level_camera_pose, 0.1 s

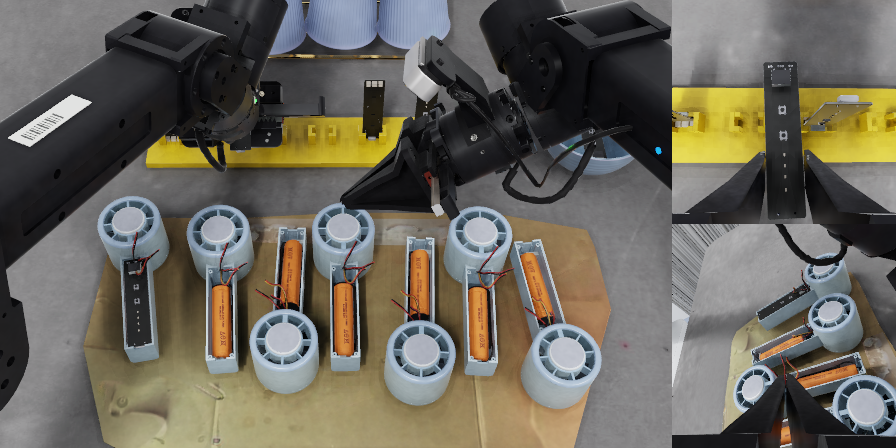R 16 546 389, -87 48 -15, 10 46 88, 0. L -98 628 534, 0 85 53, 100 -1 0, 20. Camera 700, 0 83 55, 100 0 0
R504637347413548485510546588000 L475657383500585553600499500020

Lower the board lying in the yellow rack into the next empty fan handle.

L474654380501585553600499500009
